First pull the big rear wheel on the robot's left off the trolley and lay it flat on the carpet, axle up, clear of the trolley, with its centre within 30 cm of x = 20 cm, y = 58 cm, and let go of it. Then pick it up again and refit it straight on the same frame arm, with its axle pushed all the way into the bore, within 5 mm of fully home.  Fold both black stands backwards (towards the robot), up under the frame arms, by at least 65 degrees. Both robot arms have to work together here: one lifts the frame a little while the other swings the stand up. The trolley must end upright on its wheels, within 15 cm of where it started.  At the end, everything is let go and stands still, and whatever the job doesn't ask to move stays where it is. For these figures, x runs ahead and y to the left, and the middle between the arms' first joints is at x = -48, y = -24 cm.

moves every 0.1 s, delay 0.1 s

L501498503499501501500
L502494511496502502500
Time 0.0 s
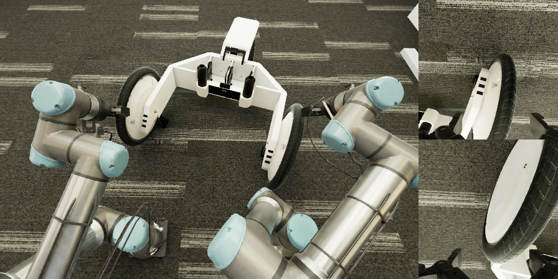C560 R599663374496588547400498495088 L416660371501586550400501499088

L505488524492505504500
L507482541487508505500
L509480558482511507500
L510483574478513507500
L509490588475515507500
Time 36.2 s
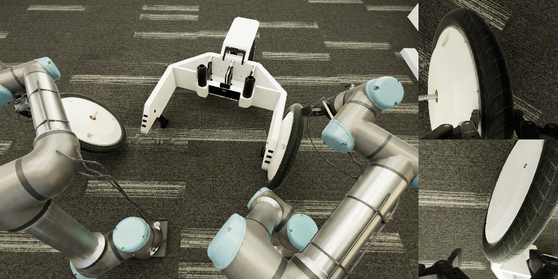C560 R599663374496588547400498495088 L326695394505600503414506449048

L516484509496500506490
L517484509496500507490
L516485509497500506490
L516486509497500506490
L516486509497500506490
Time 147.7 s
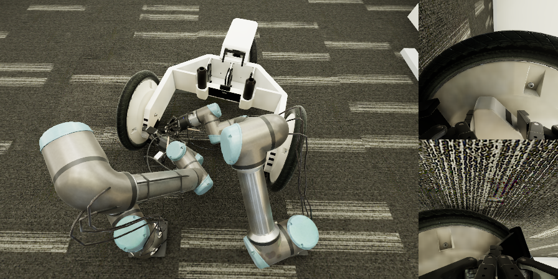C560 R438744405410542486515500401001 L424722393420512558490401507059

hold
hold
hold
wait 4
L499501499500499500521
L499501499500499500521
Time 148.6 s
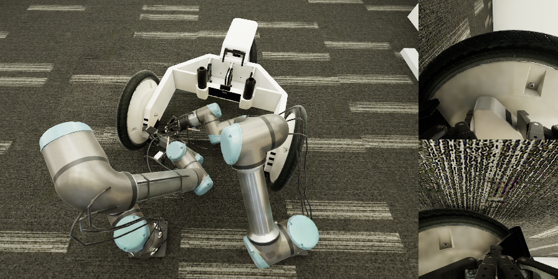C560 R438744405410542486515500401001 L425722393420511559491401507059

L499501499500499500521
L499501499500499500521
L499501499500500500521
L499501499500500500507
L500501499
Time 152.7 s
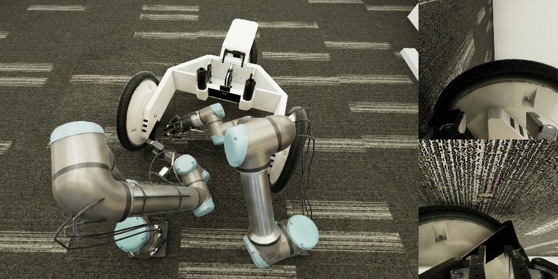C560 R442740401410542486515499401035 L431725375420511558491401507080

R504494497 L500502493
R503494497 L500502494
R503494497 L500502495
R503495498 L500502495
R503495498 L501502496
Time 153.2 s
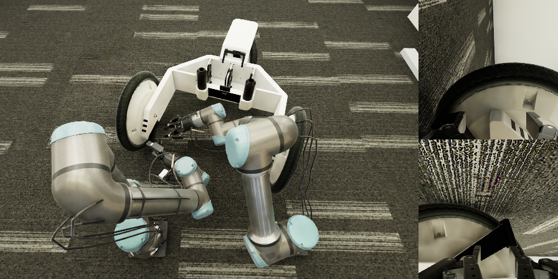C560 R443739400410542486516500401041 L431725373420511558491401507080

R503496498 L501501496
R503496498 L501501496
R503496498 L500501496
R503495498 L500501496
R503495498 L500502496
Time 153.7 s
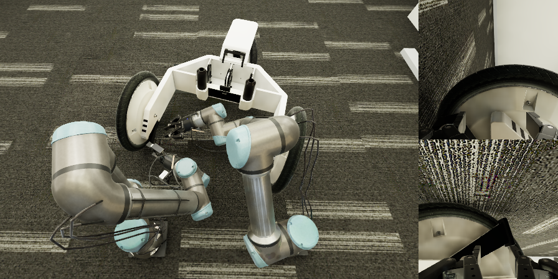C560 R444738399410542486516500401041 L431726372420511558491401507080

R502495498 L500502496
R502495498 L500502496
R502496498 L500501496
R502496499 L500501497
R501497499
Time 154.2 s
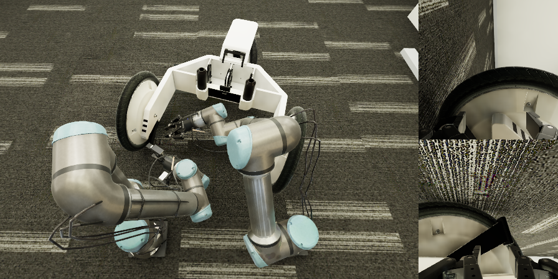C560 R445737399410542486516500401041 L431726371420511558491401507080

R501497500
R501498500
hold
hold
hold
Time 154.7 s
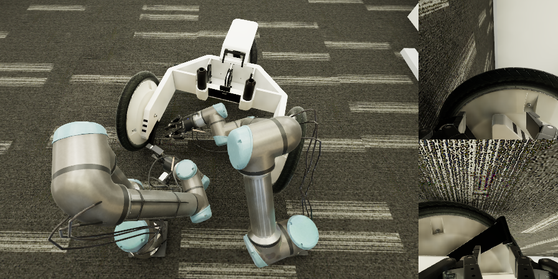C560 R445736399410542486516500401041 L431726370420511558491401507080

hold
hold
hold
hold
hold
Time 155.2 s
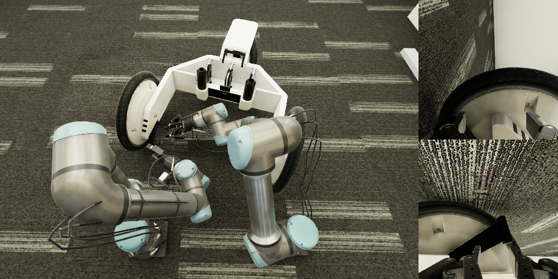C560 R445736399410542486515500401041 L431726370420511558491401507080

hold
hold
hold
hold
hold
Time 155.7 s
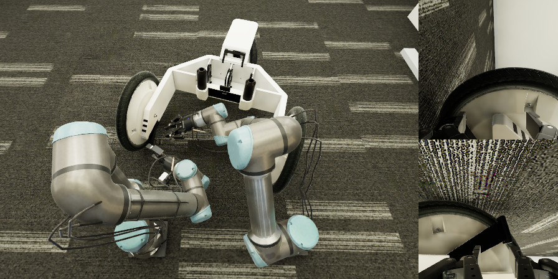C560 R445736399410542486515500401041 L431726370420511558491401507080

done
